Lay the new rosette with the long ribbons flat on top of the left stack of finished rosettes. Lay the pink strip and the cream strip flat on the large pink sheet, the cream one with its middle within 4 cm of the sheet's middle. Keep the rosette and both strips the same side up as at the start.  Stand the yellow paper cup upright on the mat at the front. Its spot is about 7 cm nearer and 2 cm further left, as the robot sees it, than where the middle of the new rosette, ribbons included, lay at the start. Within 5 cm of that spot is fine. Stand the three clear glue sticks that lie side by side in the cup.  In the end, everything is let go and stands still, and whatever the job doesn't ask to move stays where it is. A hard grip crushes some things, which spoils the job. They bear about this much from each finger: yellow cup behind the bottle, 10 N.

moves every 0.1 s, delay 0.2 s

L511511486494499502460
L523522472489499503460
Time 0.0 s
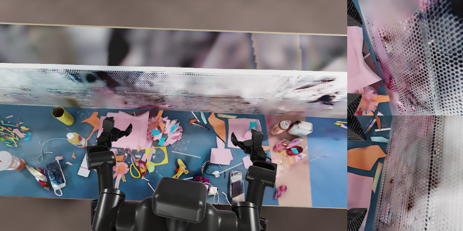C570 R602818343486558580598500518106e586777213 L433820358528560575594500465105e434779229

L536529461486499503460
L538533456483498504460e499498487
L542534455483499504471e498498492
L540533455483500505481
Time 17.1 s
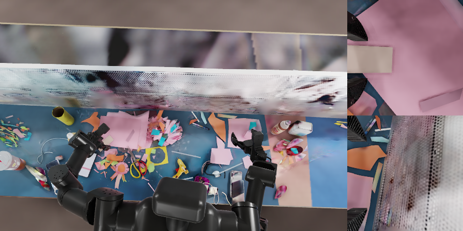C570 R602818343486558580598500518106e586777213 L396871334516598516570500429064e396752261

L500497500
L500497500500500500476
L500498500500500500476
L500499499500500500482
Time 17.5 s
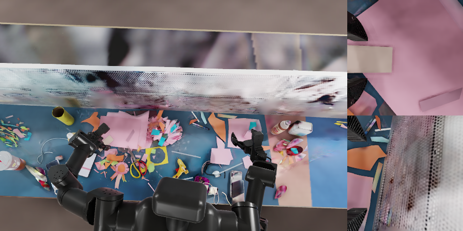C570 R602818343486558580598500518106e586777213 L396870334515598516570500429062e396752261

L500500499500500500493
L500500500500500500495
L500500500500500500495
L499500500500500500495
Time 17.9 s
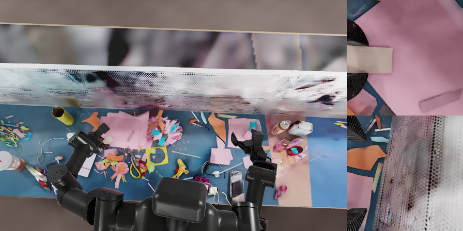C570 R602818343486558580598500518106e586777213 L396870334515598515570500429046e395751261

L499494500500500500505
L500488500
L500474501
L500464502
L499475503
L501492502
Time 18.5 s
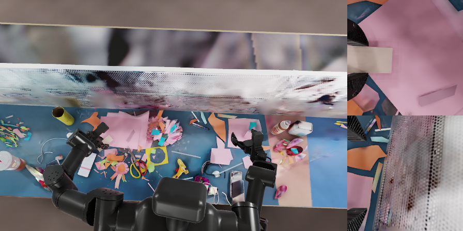C570 R602818343486558580598500518106e586777213 L396863333515598515570500429046e392748260

L502500499
hold
hold
hold
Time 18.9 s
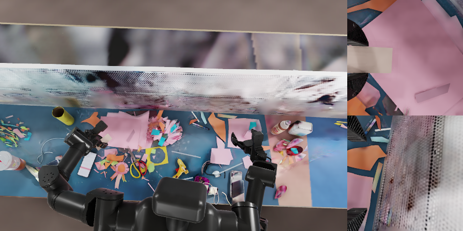C570 R602818343486558580598500518106e586777213 L396859334515598515570500429046e392746260

L514500516501494500500
L527500532501487500500
L543500548501484498500
L543501553501482499500
L531512539502486499500
L517522523501491499500
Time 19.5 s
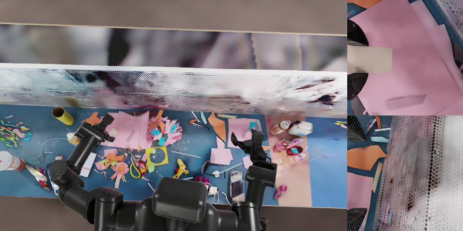C570 R602818343486558580598500518106e586777213 L407861345511598517582500443046e399751266

L501522506499495501500
L501515504
L498507502500499500517
L500502500500499500517
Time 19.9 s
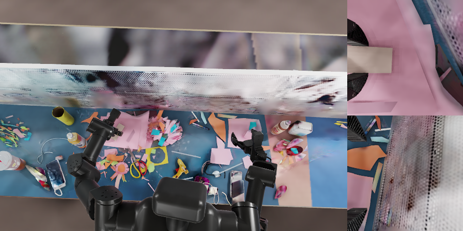C570 R602818343486558580598500518106e586777213 L415868353510598519588500453046e411757275

L501499502501500500513
L501499502501500499505
hold
hold
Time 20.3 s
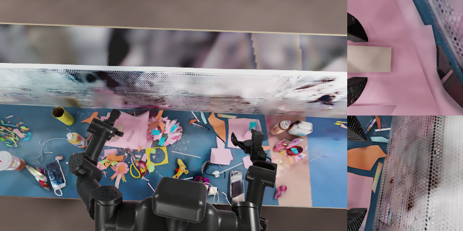C570 R602818343486558580598500518106e586777213 L415869354510597520588500453062e413758276

hold
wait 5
L501483495500502500538
L503466491501505500538
L507466475503509499529
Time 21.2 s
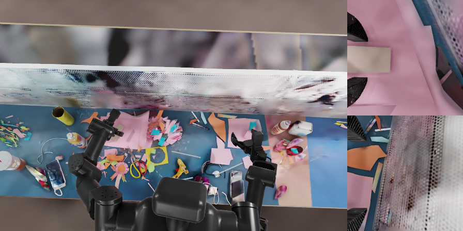C570 R602818343486558580598500518106e586777213 L415868353511597520588500453066e411757274

L515475455503512498512
L516490439501514498500
L518497438502514498500
L517501436502513498500
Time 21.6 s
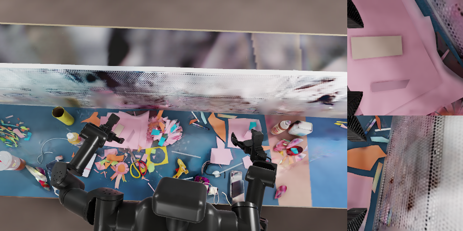C570 R602818343486558580598500518106e586777213 L417856341516596522582500442101e396751260

L518500435502512498500e478474461
L517500435502512498500e481471467
L517501435501513498500
L514510443500512498500
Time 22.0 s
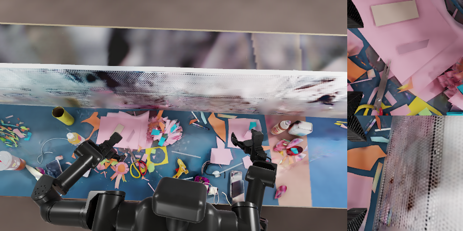C570 R602818343486558580598500518106e586777213 L424855317523595523570501428101e384741245

L513517451500510498500
L506522470500505499500
L501523486
L501514498
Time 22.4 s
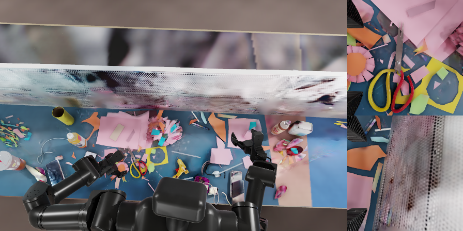C570 R602818343486558580598500518106e586777213 L428860296529593521558500418101e381734238

L502504500
hold
hold
hold
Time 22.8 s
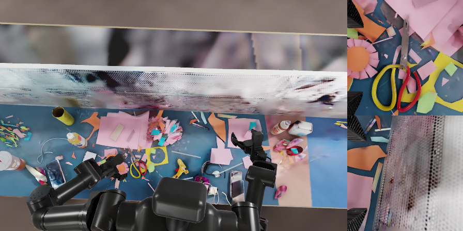C570 R602818343486558580598500518106e586777213 L428863295529593521558500418101e382738237

L500512501
L499523502
L499522500
L499516501
L500508501500500500470
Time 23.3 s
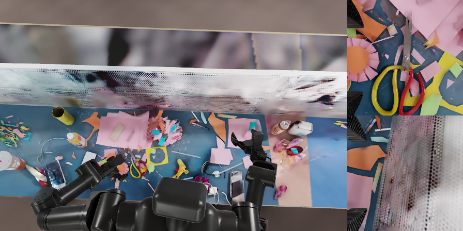C570 R602818343486558580598500518106e586777213 L428869295529593521558500418101e384742236

L501502500500500500470
L501500500500500500475
L501500500500500500488
L502501499500500500493
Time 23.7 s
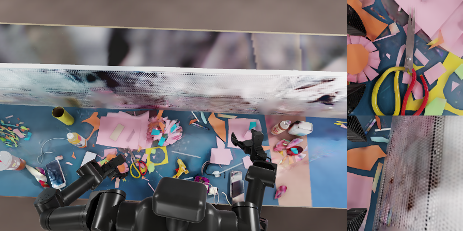C570 R602818343486558580598500518106e586777213 L427872296529593521558501418078e386745235

L502501499500500500494
L501501499500500500494
L501495498
L501489498
L499472500
L499458502
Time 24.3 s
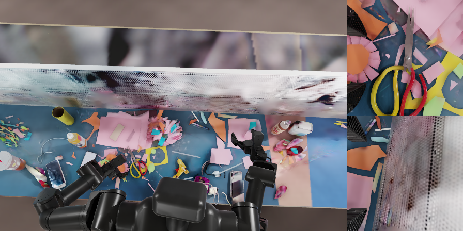C570 R602818343486558580598500518106e586777213 L428870295529594521558500418078e384742236

L499472503
L500492501
hold
L500499500500500500504
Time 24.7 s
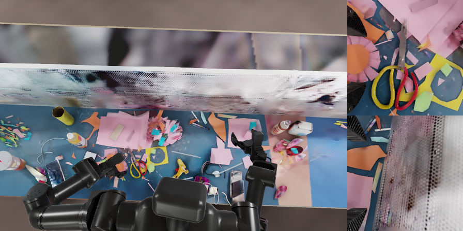C570 R602818343486558580598500518106e586777213 L428859296529593521558501418078e380733238

hold
hold
L499500501500500500490
hold
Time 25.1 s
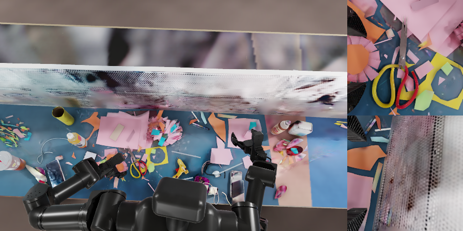C570 R602818343486558580598500518106e586777213 L428859295529593521558500418078e380733238

L499500501500500500504
L504485512501502500500
L508470523501503500500
L521470542503506500500
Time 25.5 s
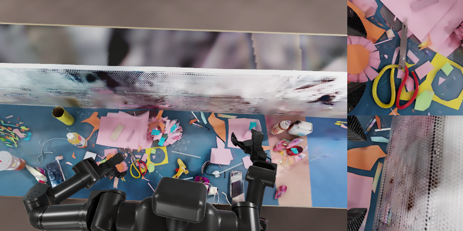C570 R602818343486558580598500518106e586777213 L428858296529594520557500418078e381734239

L531479552504507500500
L540488557504507498500
L541493557504507499500
L540496556503506499500
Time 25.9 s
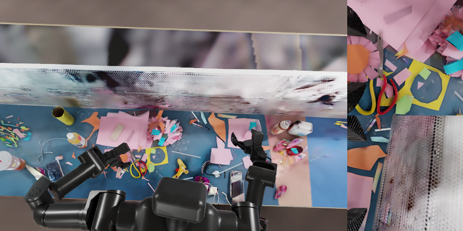C570 R602818343486558580598500518106e586777213 L439849313531593520549503413078e385740245

L541495556503507499500
L539496556503507500500
L540496555503507500500
L539496555503507500500
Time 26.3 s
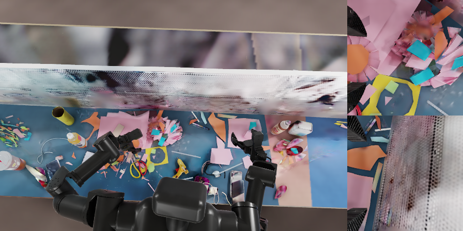C570 R602818343486558580598500518106e586777213 L454848332533592520541505409078e395753255

L538496555503507500500
L537498553503507500500e543509540
L536501551503507500500e546506538
L530513541502504500500
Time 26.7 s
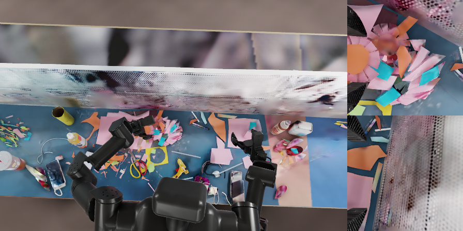C570 R602818343486558580598500518106e586777213 L470847353535591520532509406077e411759272

L523522533501503501500
L514528520
L509528514
L502522507
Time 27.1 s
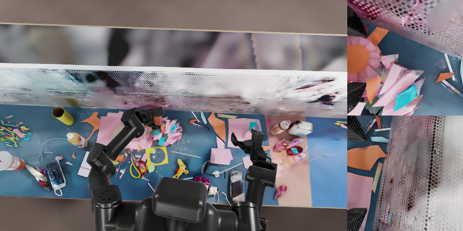C570 R602818343486558580598500518106e586777213 L484855369537591520525511404077e430760284

L500514502
L499506502500500501521
L500502501500500500521
L501499501500500500517
